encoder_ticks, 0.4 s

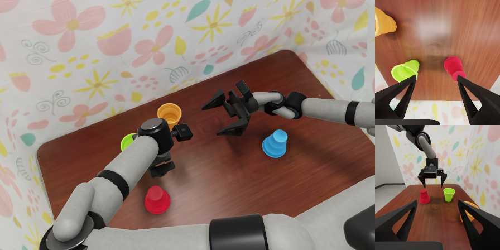R joints -23 46 -50 -89 45 -29 -58, 415 -22 177, 3 100 -1, 100 -3 0, 89. L joints -63 54 -79 -112 3 47 -55, 395 171 133, -1 0 -100, -100 1 1, 89. Camera 24 261 969, 45 -23 -87, -46 -89 0
1786,2575,1479,1034,2557,1724,1385,89,1333,2660,1152,779,2082,2584,1424,89

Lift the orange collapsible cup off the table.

1784,2574,1477,1031,2556,1726,1388,90,1336,2522,1208,932,2043,2568,1350,90
